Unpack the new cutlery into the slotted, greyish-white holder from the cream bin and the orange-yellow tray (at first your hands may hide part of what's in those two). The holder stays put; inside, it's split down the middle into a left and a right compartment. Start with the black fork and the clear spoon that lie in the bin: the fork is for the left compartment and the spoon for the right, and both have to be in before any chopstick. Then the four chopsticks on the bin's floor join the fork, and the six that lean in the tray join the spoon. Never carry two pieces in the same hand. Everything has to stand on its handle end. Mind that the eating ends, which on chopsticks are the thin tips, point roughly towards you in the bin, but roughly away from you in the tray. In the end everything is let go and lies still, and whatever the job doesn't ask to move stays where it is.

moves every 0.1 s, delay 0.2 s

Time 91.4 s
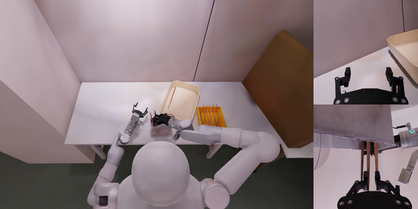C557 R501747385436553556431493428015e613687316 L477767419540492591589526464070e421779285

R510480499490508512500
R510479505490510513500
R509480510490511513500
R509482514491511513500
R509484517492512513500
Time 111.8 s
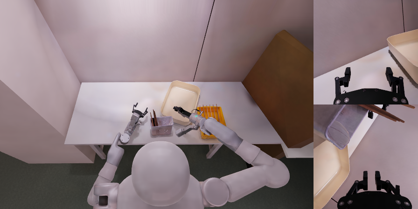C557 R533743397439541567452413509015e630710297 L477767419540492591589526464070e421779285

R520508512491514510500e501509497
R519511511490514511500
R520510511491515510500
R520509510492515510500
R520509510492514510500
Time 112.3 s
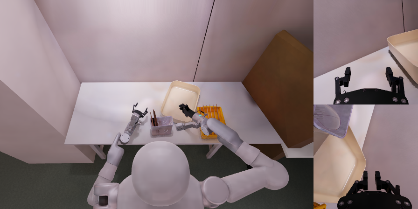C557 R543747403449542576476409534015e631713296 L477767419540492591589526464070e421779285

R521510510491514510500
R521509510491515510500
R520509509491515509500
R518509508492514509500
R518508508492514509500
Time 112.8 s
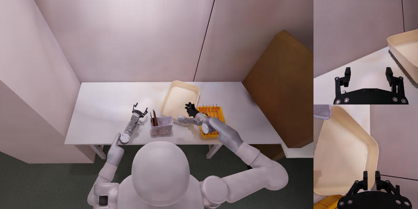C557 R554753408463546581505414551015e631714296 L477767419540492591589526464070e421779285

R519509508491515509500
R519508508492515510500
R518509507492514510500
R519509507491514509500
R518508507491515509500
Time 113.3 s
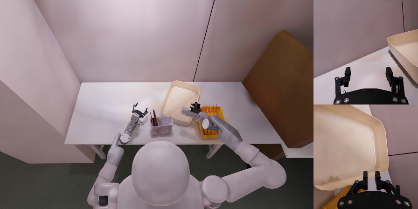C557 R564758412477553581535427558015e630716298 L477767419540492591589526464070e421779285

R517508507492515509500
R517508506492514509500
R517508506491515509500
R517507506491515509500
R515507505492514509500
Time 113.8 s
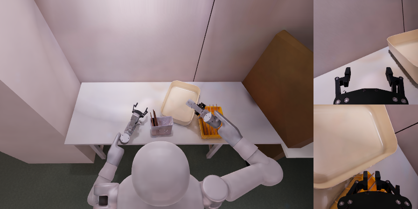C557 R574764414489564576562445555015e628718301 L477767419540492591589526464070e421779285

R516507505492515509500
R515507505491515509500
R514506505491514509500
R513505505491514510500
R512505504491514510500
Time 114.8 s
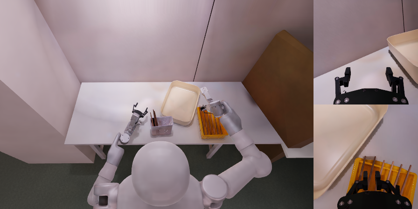C557 R588771417499583556595484526015e623722310 L477767419540492591589526464070e421779285

R505497503497506503500
R502499502496506505500
R504499503494511508500e495489508
R504498504495509506500e496487507
R504495504499503501500
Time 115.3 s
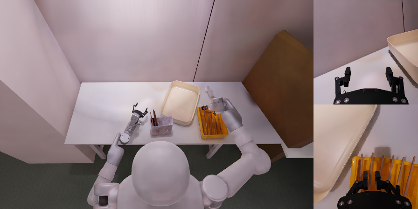C557 R590773417497588548599497513015e621720313 L477767419540492591589526464070e421779285

R501496502
R500498501
R500497501
R500497501
hold
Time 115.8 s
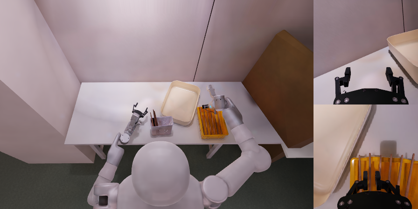C557 R591773417497589545600500508015e620717314 L477767419540492591589526464070e421779285

hold
hold
R499512504
R498525508
R498533504
R499532500
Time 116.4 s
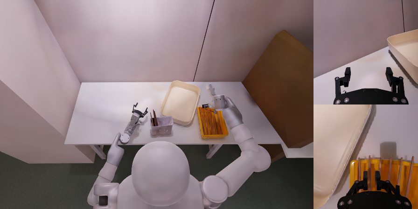C557 R591774419497588546600500508015e620717315 L477767419540492591589526464070e421779285

R500523498e500499500
R500516498e500495500
R501505501500500500485
R501501501500500500485
R501499501500500500494
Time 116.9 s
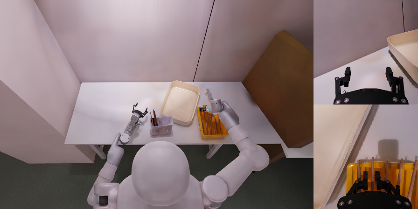C557 R590786419496589545600500508011e619719316 L477767419540492591589526464070e421779285

hold
hold
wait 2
R500500501
R499493504
R499485506
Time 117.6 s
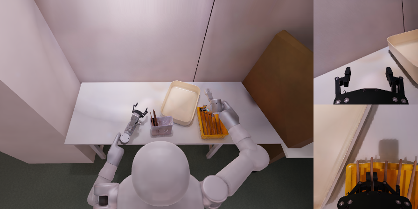C557 R591786420496589545600500508004e619718316 L477767419540492591589526464070e421779285

R498464509503500501497
R498446510505500501497
R499437508507500501497e505475495
R500437505508500501497e507475492
R503461503505500500497
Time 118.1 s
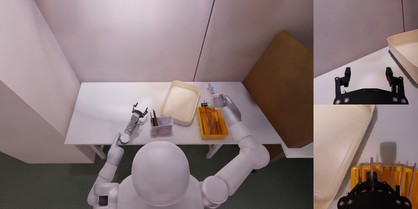C557 R590771423496588548600500508004e618715317 L477767419540492591589526464070e421779285

R501487501
hold
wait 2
R487489492505497504497
R473477484509493507497
R465470479511490508497
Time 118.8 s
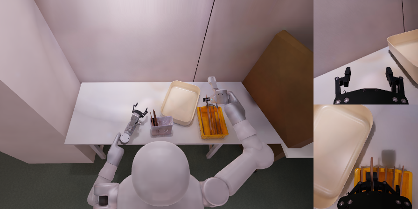C557 R589757423494584554600501509004e620709314 L477767419540492591589526464070e421779285

R462466478513489509497
R461464477514490509497
R462465476513490508497
R460467476512489508497
R461467477513490509497
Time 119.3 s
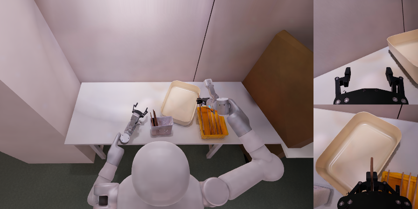C557 R569741413472568568595511528004e628710302 L477767419540492591589526464070e421779285

R461467476513490509497
R462467475512490508497
R461467476512489508497
R461466477513489508497
R461467477513490508497
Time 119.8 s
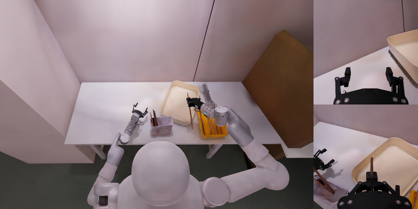C557 R548723402449544574586516549004e631710294 L477767419540492591589526464070e421779285

R460467476513490509497
R463470477512489509497
R465472478512489508497
R469476481512490508497
R472480483512489508497
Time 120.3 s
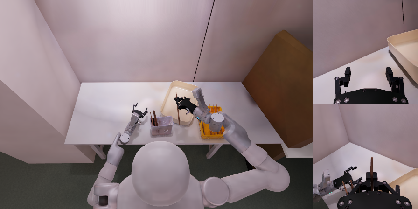C557 R528705391431517570572513568004e631711293 L477767419540492591589526464070e421779285

R480486488512489508497
R484491491512489509497
R490496495510491508497e497512507
R493500497509492507497
R498501500504495504497
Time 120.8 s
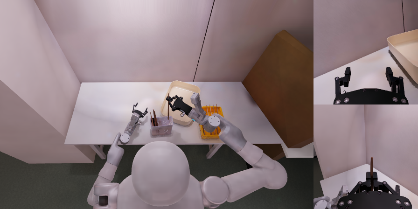C557 R516695384417490555555503583004e630713296 L477767419540492591589526464070e421779285

R500503502
hold
hold
hold
R500515501499500501497
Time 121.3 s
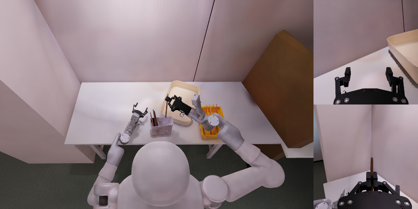C557 R515695384415483550550501586004e630716298 L477767419540492591589526464070e421779285

R501530502498500502497
R502534503497500501497
R503534503497500501497
R504536504497501501497
R503540504496501501497
R502525502
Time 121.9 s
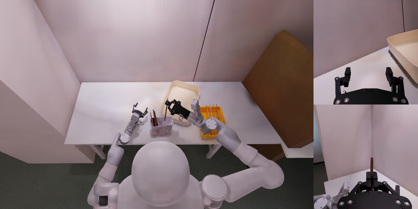C557 R515709385415482550550505586004e630719297 L477767419540492591589526464070e421779285

R501525502498500501497
R502531502498500501497
R502540503496500501497
R501525502
R500525501498500501497
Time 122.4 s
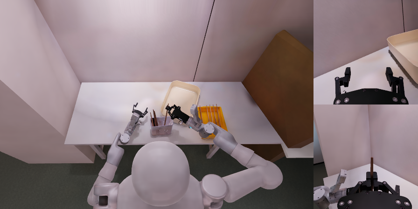C557 R517724386416482551550509586004e629723298 L477767419540492591589526464070e421779285

R501528501498500501497
R501533502497500500497e496515501
R501526502498500501497e497514501
R501514501
R501511500
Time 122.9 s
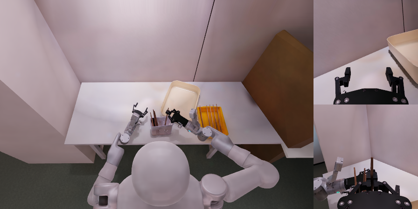C557 R517736387416482552550513585004e628727299 L477767419540492591589526464070e421779285

R501512500
R500514500499500500497
R500511500
R500510500499499500497
R500509500
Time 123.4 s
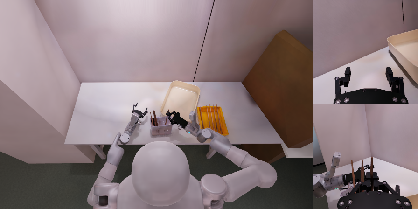C557 R518741388417482552550514585004e627729300 L477767419540492591589526464070e421779285

R500509500
R500509500499500501497
R500507500
R500503499
hold
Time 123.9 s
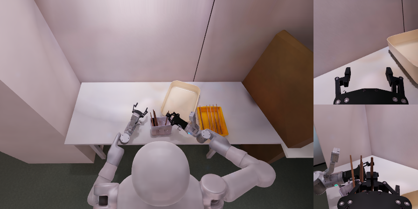C557 R518746388416482552550515585004e626731300 L477767419540492591589526464070e421779285

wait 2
R501500501500500500514
R503500503500500500512
R507499509500500500522
R511499514500501500514
R516496516500501500510
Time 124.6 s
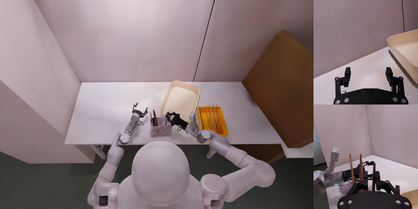C557 R519746389416482552549516586017e626731300 L477767419540492591589526464070e421779285

R519495514
R527496510498501497500
R533499507495502494500
R534500509494503494486
R531502511493504494486
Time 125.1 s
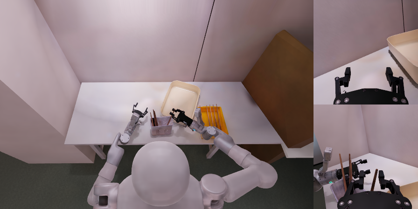C557 R529746394416487553550518585029e627729298 L477767419540492591589526464070e421779285

R528506516493504493491
R528507519493505493500
R526507520492506493500
R526508521492506493500
R526509521492506493500
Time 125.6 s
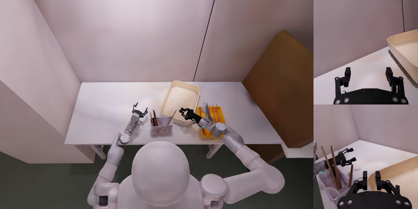C557 R543751400419505559558525578016e631723293 L477767419540492591589526464070e421779285

R526510521492507492500
R525509520492508492500
R525509519492508492500
R525509517492509492500
R523508517492509492500
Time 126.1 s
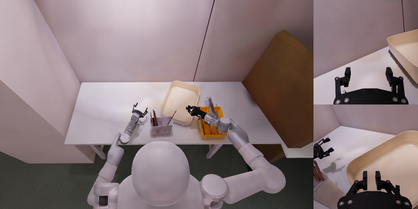C557 R557758409429527565571529565016e631721294 L477767419540492591589526464070e421779285

R522508515492509491500
R522507514492509491500
R520506512492509491500e497503506
R519505511492509490500e496504508
R517508508492508490500
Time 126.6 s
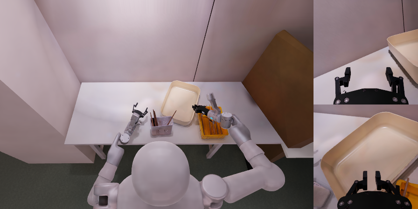C557 R569765416447549569585526546016e630720296 L477767419540492591589526464070e421779285

R516507507492508491500
R508500506496505495500
R506499505497504495500
R510502505495505493500
R507500505496504494500
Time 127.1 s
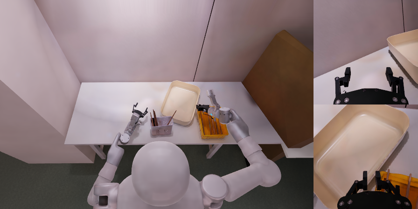C557 R577769418465565567593518531016e628721300 L477767419540492591589526464070e421779285

R506499504497504494500
R507500503496504494500
R506499503496504494500
R503498503498503496500
R503498503497503494500
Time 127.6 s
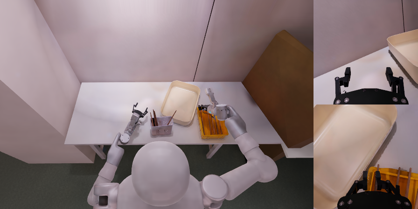C557 R582772419479575563597509522016e626720305 L477767419540492591589526464070e421779285

R507500503494505491500
R502498503496503494500
R499497503
R501498501
hold
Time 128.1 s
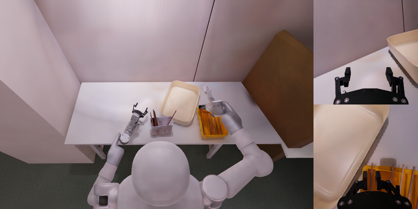C557 R584772420490581558599501516016e623720310 L477767419540492591589526464070e421779285

hold
R500508512
R500518524
R499515517
R499515508
R500517508
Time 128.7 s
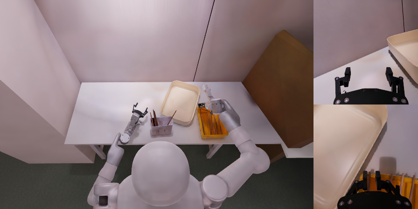C557 R584775426490581558599500516016e620721314 L477767419540492591589526464070e421779285

R499518505
R499514502
R504508501
R508504501
R511501501e503493498
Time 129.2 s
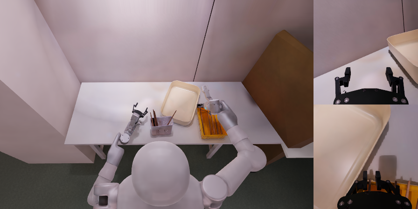C557 R584782428490581558599501516016e618723316 L477767419540492591589526464070e421779285

R513500501e503493498
R510490501497503502500
R505483499495505504500
R502478491494506506500
R502479482492506507500
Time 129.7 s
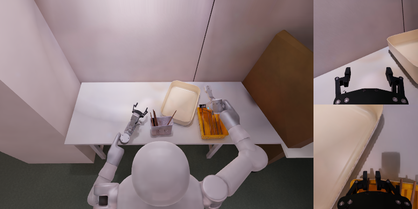C557 R588781428490583555599503513016e618721316 L477767419540492591589526464070e421779285

R504485484494505505500
R503490491498503503500
R502494493499501501500e505489495
R503495493498501501500e504487496
R504494494
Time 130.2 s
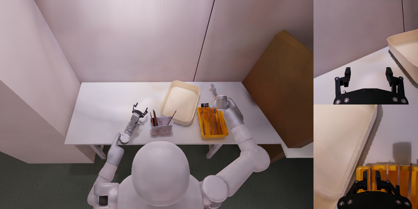C557 R588775421486587548599513505016e620718315 L477767419540492591589526464070e421779285

R503495494499502501500
R502496493
R502497496499501501500
R502498499
Re500494500
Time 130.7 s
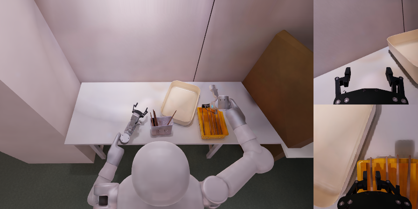C557 R589773417485588546599516502016e621715313 L477767419540492591589526464070e421779285

Re500494500
R501498501
hold
hold
hold
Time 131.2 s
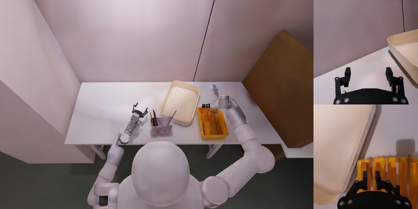C557 R589772417485588545599516502016e622714313 L477767419540492591589526464070e421779285

R499513503
R497524506
R495531503
R494530500
R496522498
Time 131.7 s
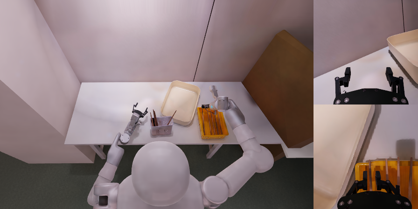C557 R589778419485587546599516501016e621715314 L477767419540492591589526464070e421779285

R497515498
R498507499500499499484
R498504499500499499484
R498501500500499500494
hold
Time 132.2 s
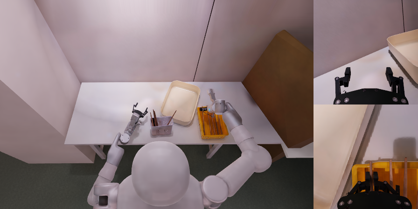C557 R588785419485588546599516502005e620718314 L477767419540492591589526464070e421779285

hold
hold
R500501500
R500501501
R499494503
R499486506e496489506
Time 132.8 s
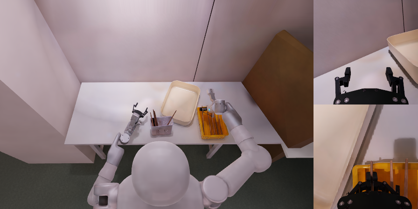C557 R587785419485588546599516502004e620717315 L477767419540492591589526464070e421779285

R499463509502501500497e498483503
R500444511505501500497
R498435509507501501497
R500435505508501501497
R500460503506500501497
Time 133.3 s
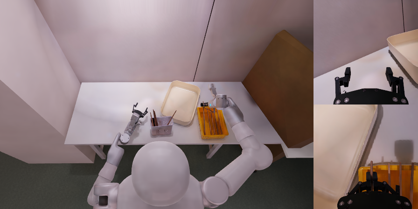C557 R587771422486587548599515502004e619712316 L477767419540492591589526464070e421779285

R500485502
R500498500
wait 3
R487487493505497503497
R474476486510493505497
R467468480513491506497
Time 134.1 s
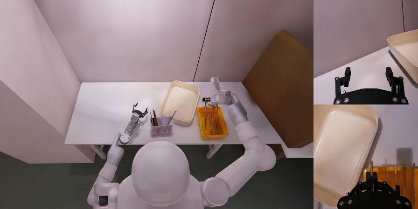C557 R586757422485583554599516503004e621709313 L477767419540492591589526464070e421779285

R464465478514491506497
R462464477514491506497
R462464477514490506497
R462464477515490507497
R462464477515491507497
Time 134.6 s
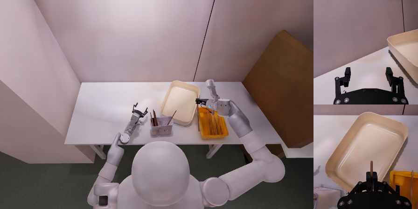C557 R567741413467566568594523524004e628710301 L477767419540492591589526464070e421779285

R462466476514490506497
R462467476513490506497
R463466476513491506497
R462466476514490506497
R461466476514490506497
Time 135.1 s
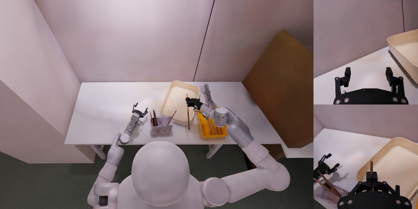C557 R547722402448541575585524546004e631710294 L477767419540492591589526464070e421779285

R462467477514491506497
R463469478514490507497
R464472478513489507497
R470477482513490506497
R474479484514490506497e497509508
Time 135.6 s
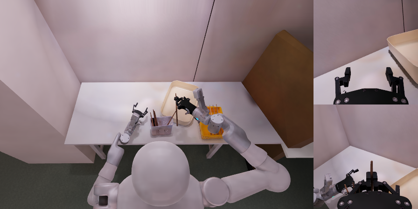C557 R527704391432514571573518566004e631711293 L477767419540492591589526464070e421779285

R480485488513490506497e497511507
R484491491512490507497
R490495495511492506497
R494499497510493505497
R497501500505496503497
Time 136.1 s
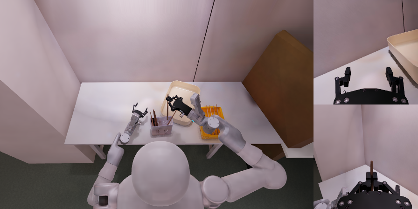C557 R516694384419489558558504581004e630714296 L477767419540492591589526464070e421779285

R499504502
hold
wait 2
R500515502
R500529503498500501497
R501538504496500501497
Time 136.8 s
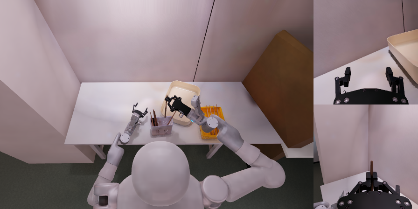C557 R514694383417482553554500584004e630716297 L477767419540492591589526464070e421779285

R501539504497500501497
R501527503
R500527503497501500497
R501531504497503501497
R501524503497502501497
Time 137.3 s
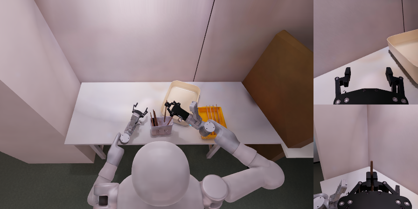C557 R515710385418482554554504584004e630719297 L477767419540492591589526464070e421779285

R500523502498504500497
R501528503498507500497
R499534501496508500497
R499532502497510500497
R499530501497511501497e495517504
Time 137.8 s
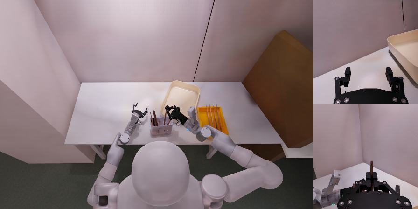C557 R516723387423484562562507578004e629722298 L477767419540492591589526464070e421779285

R498529500497510501497e494518504
R498517498498505500497
R498514499498505500497
R501515501498508500497
R498515499498506500497
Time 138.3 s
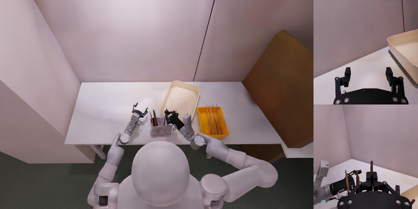C557 R516735388435486575574510566004e627728300 L477767419540492591589526464070e421779285

R498511499499506500497
R499510500499506500497
R498510499498505500497
R499509499499504500497
R498508499499503500497
